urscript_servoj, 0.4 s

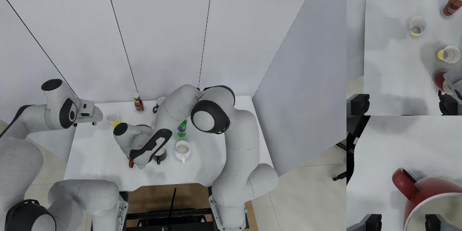R joints 15 35 47 -126 -34 139 10, 228 163 77, -12 -8 -99, 85 50 -14, 47. L joints -4 -40 15 -157 11 118 46, 324 371 314, 0 1 -100, 2 -100 -1, 78. Camera -151 -41 1105, 53 -1 -85, -6 -100 -2
servoj([0.2566, 0.6187, 0.8131, -2.2034, -0.6001, 2.4259, 0.1803]) # right
rq_move(101) # right
servoj([-0.0752, -0.7000, 0.2655, -2.7418, 0.1965, 2.0528, 0.8071]) # left
rq_move(1) # left

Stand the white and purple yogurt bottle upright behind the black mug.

servoj([0.2625, 0.6091, 0.8079, -2.2069, -0.6015, 2.4420, 0.1860]) # right
rq_move(237) # right
servoj([-0.0751, -0.7000, 0.2657, -2.7418, 0.1936, 2.0528, 0.8071]) # left
